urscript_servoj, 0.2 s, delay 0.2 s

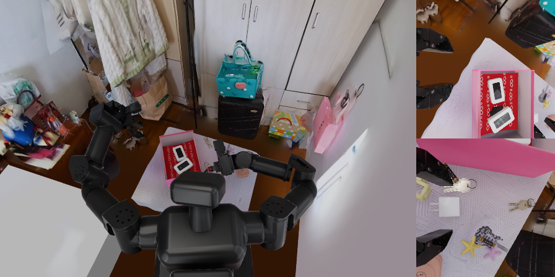R joints -62 -45 83 -111 -119 29 -65, 430 -94 32, 40 9 -91, 23 -97 0, 53. L joints -71 45 -57 -61 3 22 -86, 587 316 170, 8 -42 -90, -98 -19 0, 25. Camera -184 -10 1304, 53 -2 -84, -3 -100 1
servoj([-1.0841, -0.7915, 1.4477, -1.9337, -2.0848, 0.5046, -1.1345]) # right
rq_move(92) # right
servoj([-1.2457, 0.7785, -1.0019, -1.0724, 0.0513, 0.3846, -1.4924]) # left
rq_move(177) # left

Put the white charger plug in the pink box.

servoj([-1.0795, -0.7750, 1.4556, -1.8998, -2.0653, 0.5054, -1.1108]) # right
rq_move(94) # right
rq_move(174) # left
